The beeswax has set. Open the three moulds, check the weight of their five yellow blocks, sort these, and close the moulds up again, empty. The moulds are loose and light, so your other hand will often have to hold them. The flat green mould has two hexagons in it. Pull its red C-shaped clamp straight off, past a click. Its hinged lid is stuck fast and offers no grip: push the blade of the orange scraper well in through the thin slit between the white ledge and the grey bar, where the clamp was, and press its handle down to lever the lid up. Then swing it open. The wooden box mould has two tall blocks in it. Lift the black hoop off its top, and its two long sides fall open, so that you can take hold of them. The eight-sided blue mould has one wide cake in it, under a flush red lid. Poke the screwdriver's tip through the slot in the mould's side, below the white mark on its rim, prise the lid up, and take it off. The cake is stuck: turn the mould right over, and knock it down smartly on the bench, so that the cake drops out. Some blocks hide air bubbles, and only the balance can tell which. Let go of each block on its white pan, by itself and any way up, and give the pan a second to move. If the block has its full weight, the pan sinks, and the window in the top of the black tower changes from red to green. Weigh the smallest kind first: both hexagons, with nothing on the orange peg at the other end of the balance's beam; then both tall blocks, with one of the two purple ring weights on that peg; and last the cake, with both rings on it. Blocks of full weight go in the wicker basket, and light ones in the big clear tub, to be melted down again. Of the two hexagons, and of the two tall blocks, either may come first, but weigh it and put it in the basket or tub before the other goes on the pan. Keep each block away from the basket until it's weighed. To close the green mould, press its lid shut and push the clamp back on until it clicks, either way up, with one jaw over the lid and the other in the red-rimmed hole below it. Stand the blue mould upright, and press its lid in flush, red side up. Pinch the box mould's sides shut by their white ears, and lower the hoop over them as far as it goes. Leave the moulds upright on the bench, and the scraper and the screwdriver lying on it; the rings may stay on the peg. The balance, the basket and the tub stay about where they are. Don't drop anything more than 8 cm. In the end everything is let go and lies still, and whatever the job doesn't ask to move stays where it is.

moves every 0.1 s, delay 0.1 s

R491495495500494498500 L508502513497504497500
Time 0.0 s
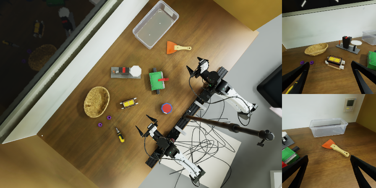C587 R587815315439531573577501564093 L503809219428513568569513571093

R483489490500489496500 L516504526493509495500
R479485488500486495500 L516503529492509494500
R475480486501484495500 L514495528493507495500
R473481486502482496500 L514493530494506495500
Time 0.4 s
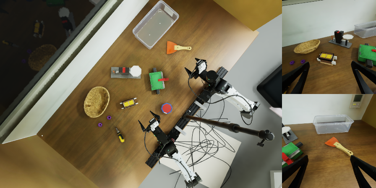C587 R584817313436537567573500569093 L508814226437524574578514562093

R477485487502484496500 L511493527495505496500
R476487487502483495500 L511495528494505495462
R473485485503482496500 L513495531494506494462
R475484487503483496500 L513493530495506495483
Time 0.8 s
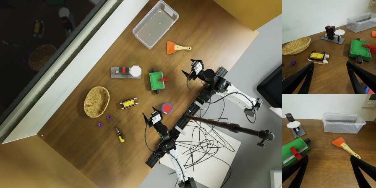C587 R577816308429543555559496580093 L514817237448538577585514550064

R475485486502483496460 L514495531495507494500
R473484486502482496460 L517496534494508494500
R475484487502483497478 L516497532494508494500
R474485486503482497500 L519498533494509493500
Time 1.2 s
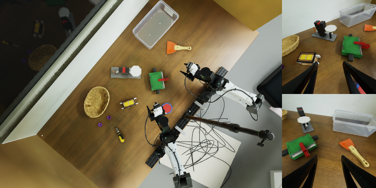C587 R571816304424550542546494589053 L520820246459550576590513541056

R472485485503481497500 L521499536493511492500
R474485486503483498500 L520495534496510493500
R474486486502482497500 L521497536496511492500
R473486485501481496500 L523500538494512491500
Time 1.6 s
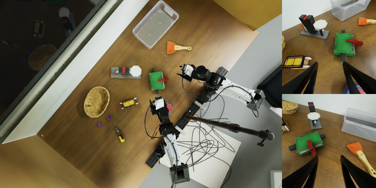C587 R565817300422556529530492595050 L525823255469561573595510531056

R475487486501483496500 L522501535495511492500
R476489485501482497500 L521507533497510493500
R476489484501482497500 L520515531497510493500
R475488485501482497500 L519520530497509494500
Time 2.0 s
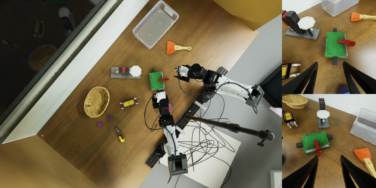C587 R559817297423561518517492598050 L530826263480569570597506522056

R475490485502482497500 L513524522499507495500
R475494486502482497500 L507528514501504497500
R475496485501482498500 L502535506
R479508486501484498500 L502532496497501498500
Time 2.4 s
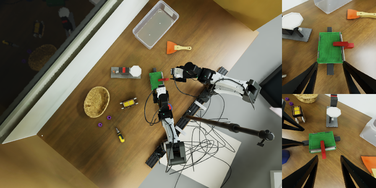C587 R553819292427568503498494600050 L533835272488570571599502516056

R483518487501486499500 L503522493496501498500
R486523489501488499500 L503507498
R492526489500490498500 L502504500
R497527492500493498500 L502505499
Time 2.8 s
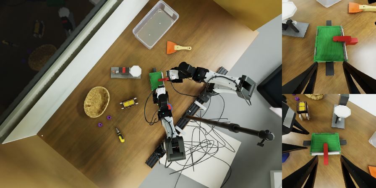C587 R548825290429570495487494599050 L533841271488571569599501515056

R498521495500496500500 L502505499
R499518497500497500500 L502505499
R499516497 L501503499
R499514498500498500500
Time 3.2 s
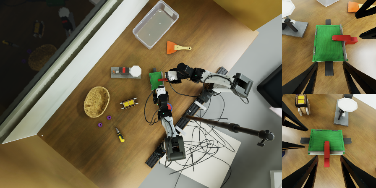C587 R547831290429570493485494599050 L534842270490572569599500515056

R500512498
R500511499
R500511499
R499511499500498501500
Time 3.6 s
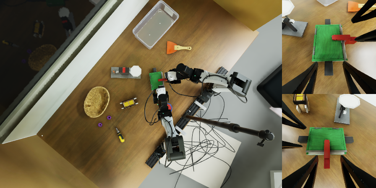C587 R547834290429570493484494599050 L534842270490572569599500514056

R500508498
R501506498
R500503499
R499502499
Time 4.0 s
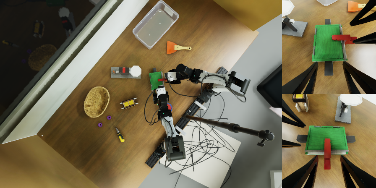C587 R547836289428569493484494599050 L534842270490572569599500514056

R499502499
hold
hold
hold
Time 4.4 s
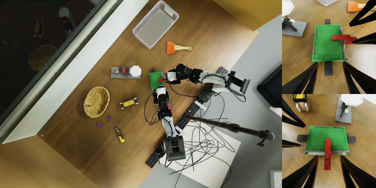C587 R547837289428569492483494598050 L534842270490572569599500514056

hold
hold
hold
R502508502499501497500 L498508499498499500500
R503514503498502495500 L496513498497499500500
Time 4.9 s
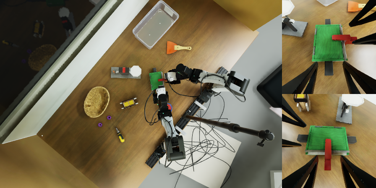C587 R547837289428569492482493598050 L534842270490572569599500515056

R503517503498502494500 L495517497496499500500
R501510503499501496500 L496510497497499500500
R500507502500501497500 L499508498497500500500
R500505502500501498500 L500507498
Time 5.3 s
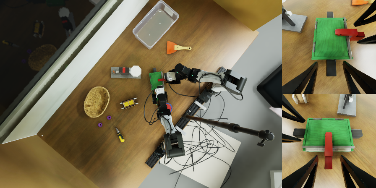C587 R548842289433574490483497598050 L532847270489574566599500516056

R500505502500501498500 L500509497497500500500
R500506502500501498500 L501508497
R500506501500501497500 L501508498497500500500
R501507501500501497500 L500508498497500500500
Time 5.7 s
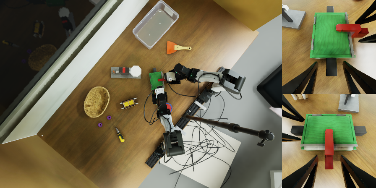C587 R549844289435575490483499599050 L533849269490576564599500516056

R500504502 L500505499
R499502502
R499500502
R499499502
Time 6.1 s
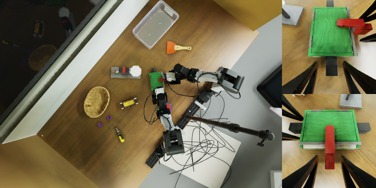C587 R549846289437577489483500599050 L533851268490577562599500516056

R498499502
R498499503
R499499503
R498499502
R498498501
R498498501 L500499502
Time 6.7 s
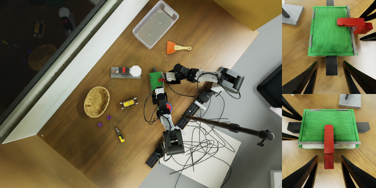C587 R549847289437577490484499599050 L533852268490578562599500516056

R498498501 L500499502
R498498501 L500499502
R498498501 L500498502
R498498501 L500498502
R498498500500500500460 L500498502501501500460
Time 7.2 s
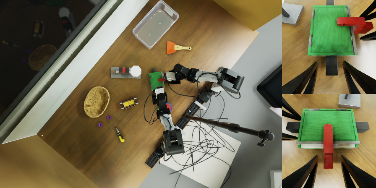C587 R549847289437577490484499599050 L533852268490578562599500516056

R498498500499500500460 L500498502500501500460
R499499500499500500471 L500498502500501501466
R499499501500500500484 L499498501500500501478
R499499501500500500484 L499499501501499500478
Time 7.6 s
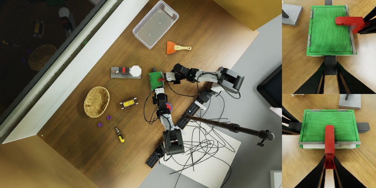C587 R549846289437577489483500599016 L533852268491578562599500515022

R499499501500500500485 L499499501501499500478
R503503499 L498510490495498501490
R506506497499500498490 L497520479489497501490
R508508497 L496525474487496501490
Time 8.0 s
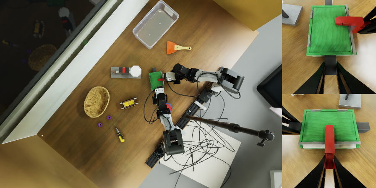C587 R549846289437577489483500599016 L533852268491578562599500515022

R514509496499501497490 L491523475489494502490
R519511496499502497490 L487522475489492504490
R526511496499504497490 L487522475489492504490
R532510496498505497490 L487521475489492504490
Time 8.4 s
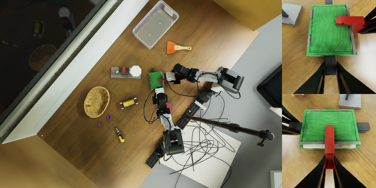C587 R549846289437577489483500599016 L533852268491579561599500515022

R538510498498504496490 L487521475490492504490
R539510499498502497490 L487522475490492504490
R536504503500501499490 L492522476490494503490
R530499505501499501490 L496522476490496501490
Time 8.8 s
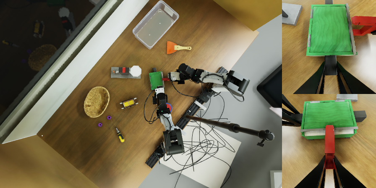C587 R558847290437577492489501599016 L533852268491579561599500515022

R520497503502498502490 L497522477490497501490
R511499496501496502490 L498518481492498501490
R509503490499495500490 L499515484494498501490
R509505490498496500490 L500513487495499501490
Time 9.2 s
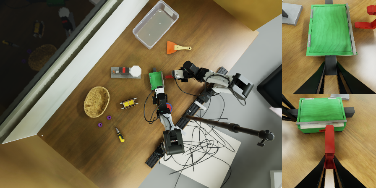C587 R562845294436577496491497600016 L533852268491579561599500515022

R507504491498497500490 L501511489496499500490
R507504491498497500490 L502510490496500500490
R507504491498498500490 L502509491497500500490
R506503493 L503507494498501500490
